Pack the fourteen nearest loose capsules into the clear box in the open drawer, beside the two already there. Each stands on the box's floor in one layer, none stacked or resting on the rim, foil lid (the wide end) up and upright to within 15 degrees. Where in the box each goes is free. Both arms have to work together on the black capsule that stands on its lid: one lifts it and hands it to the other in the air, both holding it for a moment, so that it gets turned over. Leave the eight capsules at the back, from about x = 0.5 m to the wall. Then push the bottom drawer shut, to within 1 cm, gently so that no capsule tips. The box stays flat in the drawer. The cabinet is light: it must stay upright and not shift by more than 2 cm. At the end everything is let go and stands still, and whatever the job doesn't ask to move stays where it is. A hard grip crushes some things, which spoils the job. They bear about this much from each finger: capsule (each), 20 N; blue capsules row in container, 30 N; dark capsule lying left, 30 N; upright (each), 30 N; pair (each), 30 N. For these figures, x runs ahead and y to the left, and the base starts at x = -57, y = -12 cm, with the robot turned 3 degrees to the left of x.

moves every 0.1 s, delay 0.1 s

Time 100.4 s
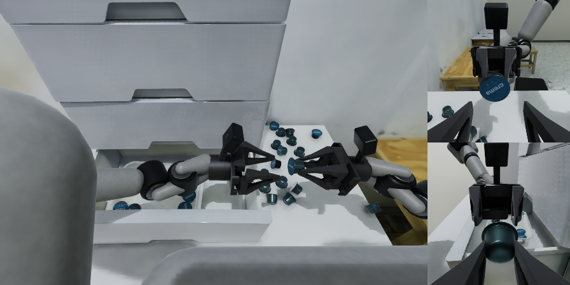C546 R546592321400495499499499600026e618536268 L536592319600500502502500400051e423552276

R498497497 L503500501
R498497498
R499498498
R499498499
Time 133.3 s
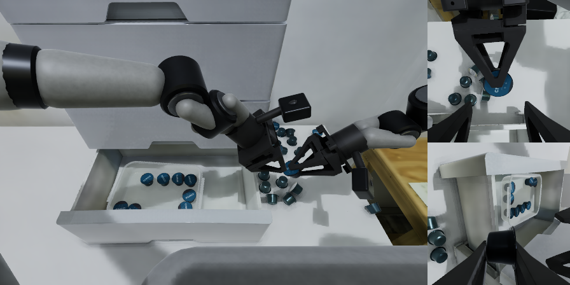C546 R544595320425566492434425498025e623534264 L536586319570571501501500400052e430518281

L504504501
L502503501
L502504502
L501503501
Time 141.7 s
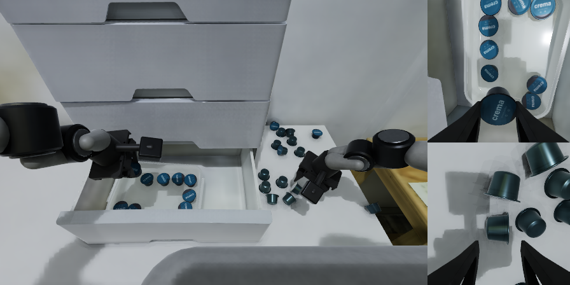C546 R567638339480597514420475554041e621545268 L449605327512594532503532405034e422507243

L477514506502499504500
L484516509502500503500
L489516508501501503500
L497508505
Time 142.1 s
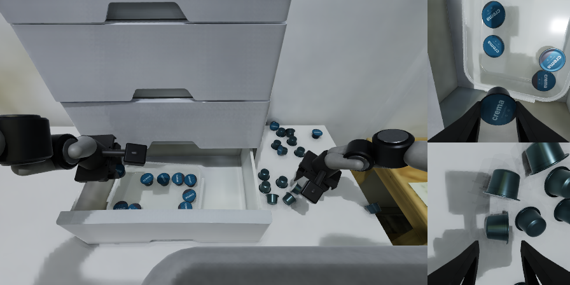C546 R567638339480597514420475554041e621545268 L440611329506594533503533406034e421508245

L500506506
L501507508
L501508508
L503507506
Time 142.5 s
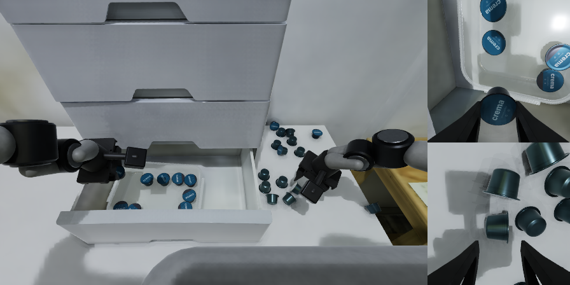C546 R567638339480597514420475554041e621546268 L439614330505594534503533406034e421510249

L502505506
L502503505
L502503505
L503503506
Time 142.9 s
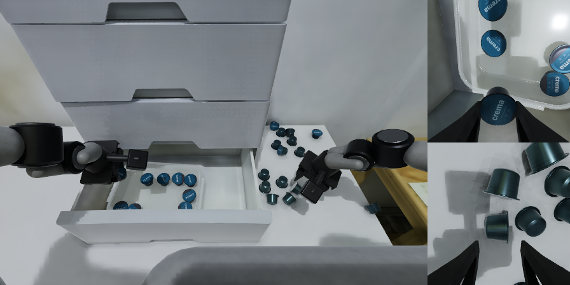C546 R567638339480597514420475554041e621546268 L438617332505594533502533406034e421511252

L503503505
L504501503
L503498503
L503497503
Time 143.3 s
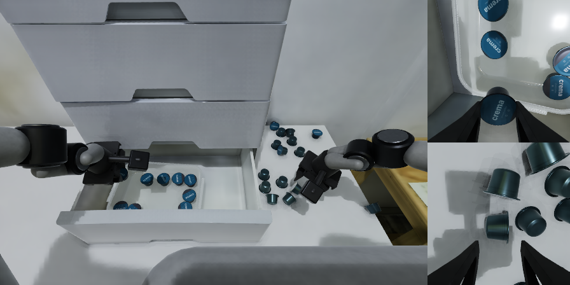C546 R567638339480597514420475554041e621546268 L439619333505594533502533406034e421512254

L502497503
L502497502
L502498502
L501498501
L501498501
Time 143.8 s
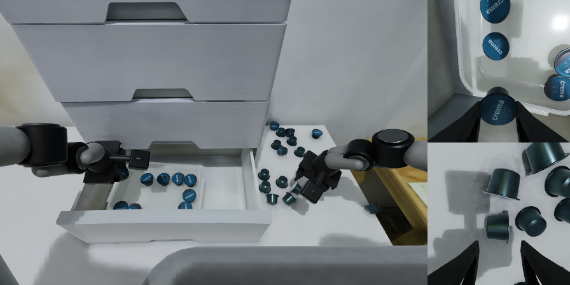C546 R567638339480597514420475554041e621546268 L439619333506594534502534406034e421512254

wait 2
R500501499 L500502501
R499503499500498500500 L500505503
R498507498500495500500 L501513505
R496510499500494500500 L502519506
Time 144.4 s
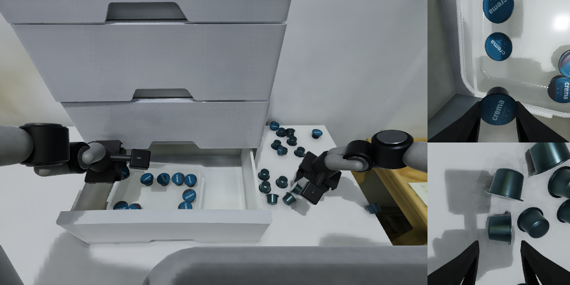C546 R567640339481597513418476552041e621547269 L439621335506594535502535406034e421514256

R495512500500496501500 L503522505
R494510500500497502500 L502520504
R495506500 L502514503
R496502501 L501511503
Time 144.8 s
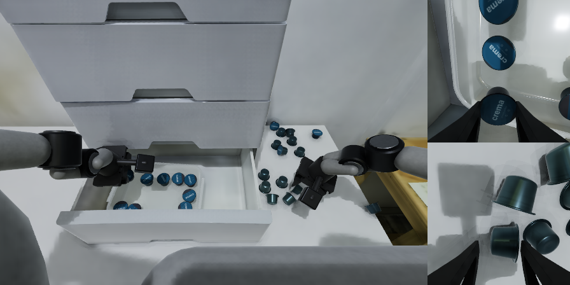C546 R566644338480597512416477548041e620550270 L439628337506594534502534406034e421518262

R496501502 L501510503
R497501501 L501510502
R497499500 L502506500
R498498500501500501495 L501505501
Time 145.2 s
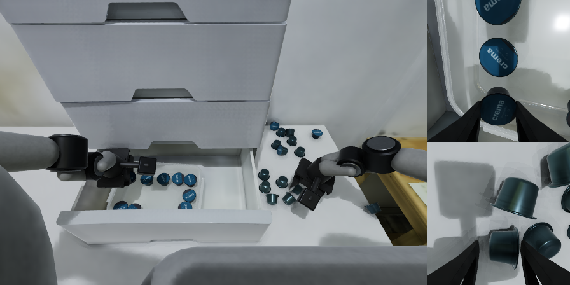C546 R566645339480597512416477548041e619552270 L439632338506594534502534406034e421520265

R498498501501500501495 L500506502
R498499500500500501495 L500507502
R498499500500500501495 L501506500
R498499500500500501495 L501504501
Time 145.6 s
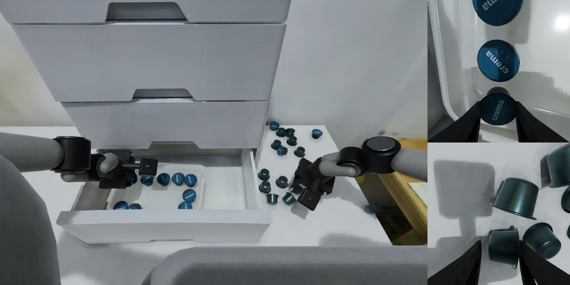C546 R566645339480597512416476548034e619552270 L439634339506594534502534406034e421522266

R498499501500500501495 L500502500500500500514
R499499500500500500495
R499499500500500500495
R500499499500500500495 L500500499500500500495
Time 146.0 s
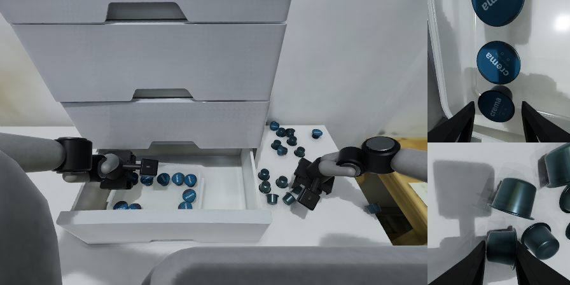C546 R566645339479597512416476548027e619552270 L439634340506594534502534406047e421523267

R500499499500500500495
R500499500500500500495
R500499500500500500495
R500499500500500500508
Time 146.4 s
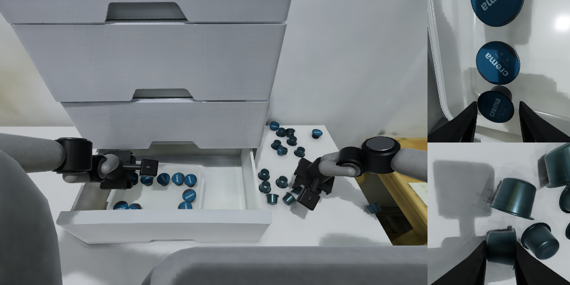C546 R566645339479597512416476548026e619552270 L439635339506594534502534406042e421523267

hold
hold
R500496499500499501500 L500496498499500499500
R500492499 L500492496499501498500
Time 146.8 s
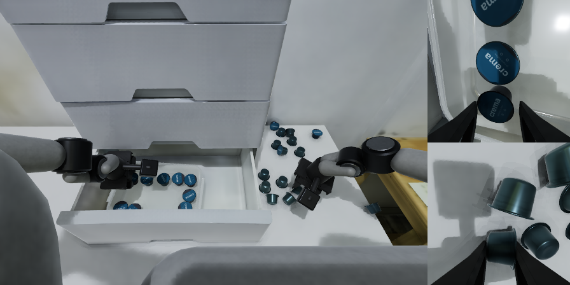C546 R565645339479597513416476548026e619551270 L440635339506594534502534406042e421522266

R502482499500496502500 L500483491498501496500
R502474499501494504500 L498474487498500494500
R500462499503493506500 L500465481496501492500
R497456496502491507500 L498460477495501491500
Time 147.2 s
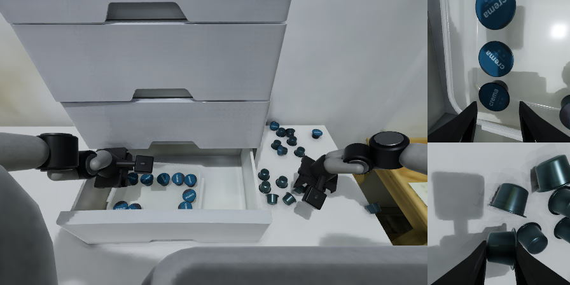C546 R565639337473596511414471543026e620547269 L440628336514594532503532405042e420518261

R490454491502490508500 L501457479496501490500
R486453489503490509500 L504458479496501490500
R481456484502488509500 L516464481496501491500
R481458485502488509500 L525468484497501492500
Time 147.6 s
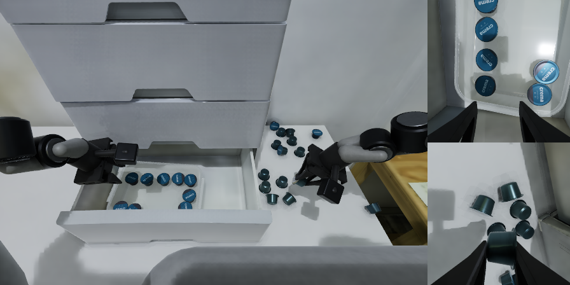C546 R559622332459591507414459530026e622538266 L442612328527593526505526403042e420510247

R483463488502489509500 L534476488497501493506
R487470490502491508500 L535483493498501495506
R488474491502492507500 L533487494498501496500
R488475491502491507500 L535489494498501496500
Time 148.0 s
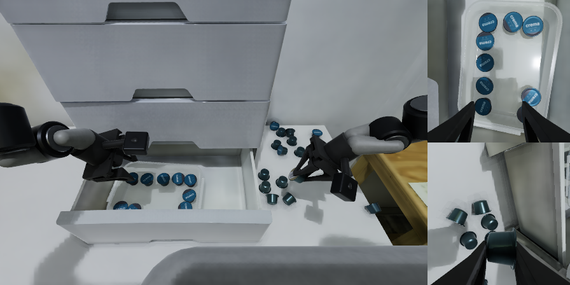C546 R552609325446584501417447515026e622532264 L456603325537590523506523403047e421508242

R489476492502491506500 L537489495497501496500
R489478493502492506500 L539489495498502496500
R493484495502495504500 L526491497499502498500
R495487497502496503500 L526490499499501497506
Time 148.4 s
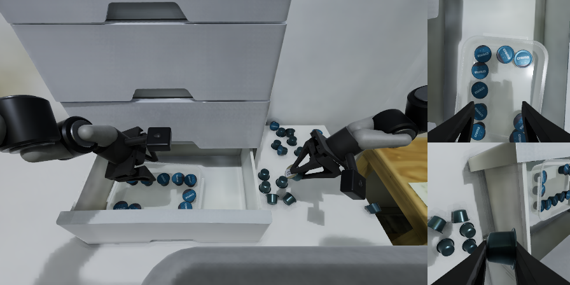C546 R547601322439579496421439506026e622530264 L469600323542589520506519402047e421507244

R495486496501495503500 L531489499499500496506
R494485496502494504500 L541487497499502495500
R495488498502496503500 L528491498499502497500
R497492498501497501500 L525491498499502496500e498503509
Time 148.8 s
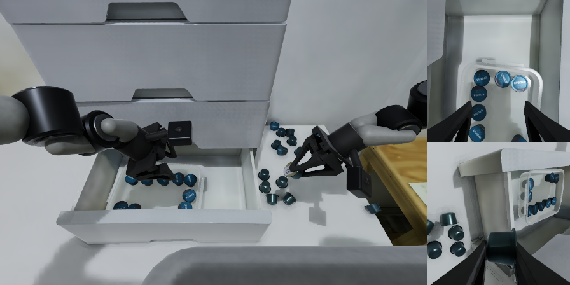C546 R546598320435576493424435502026e622530264 L480597322546587518507517402052e422507247

R497493498501497501500 L531490497498501494500e498504511
R497492499501498501500 L539490493496502492500
R497493500 L524496494496501496500
R498495500 L526492497498502495500
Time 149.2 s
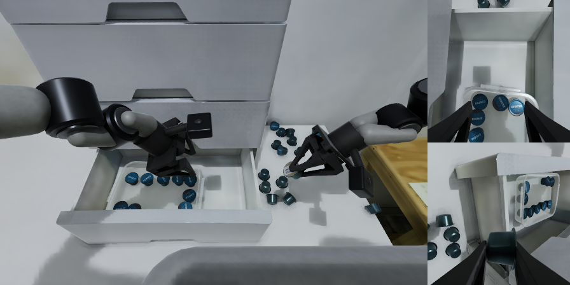C546 R545596320435575492425434500026e622530264 L492593322553583515506514401052e421509252

R499496500 L532491496497502493500
R499496500 L540489494496503491500
R499496500 L527493494497502494500
R499496500 L526493495497502494500
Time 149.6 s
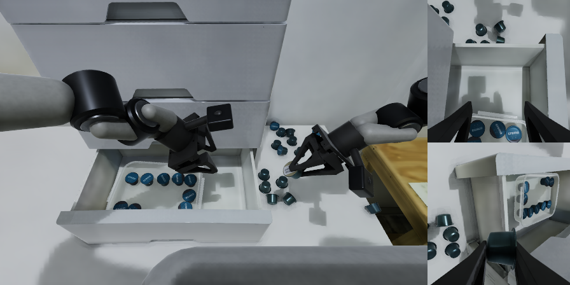C546 R545596319435575492425434499026e622530264 L504590322562578511505510401052e422510258

R499497501 L532491496496502492500
R500498501 L539489495496503490500
L525494495497502494500
L526495496497501494500
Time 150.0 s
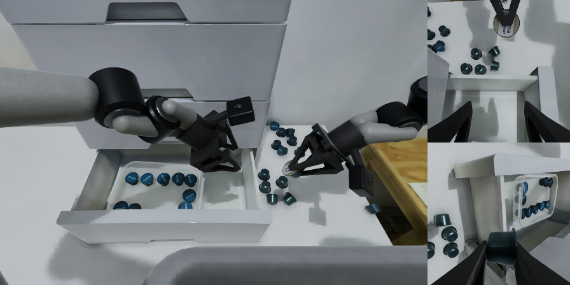C546 R545596319434575492425434499026e622529264 L515588321569572507504506400052e423512264

L532493497497501493500
L535493495497503492500e509506522
L527498496497502494500
L521501499498501497500
